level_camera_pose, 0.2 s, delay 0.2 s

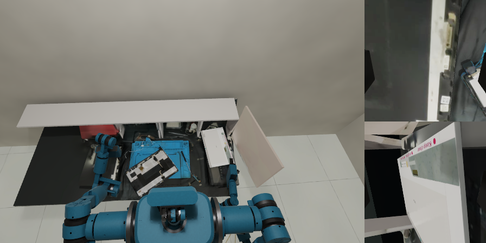R 357 1338 504, 12 36 93, -3 93 -36, 72. L -472 1285 517, -2 100 -3, 100 2 6, 72. Camera 1400, 1 84 54, 100 -1 0
R589834376512536593497593464072 L382821379498600497600502506072

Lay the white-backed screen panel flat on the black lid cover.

R589834377512535593498594465072 L382821379498600498600502506072
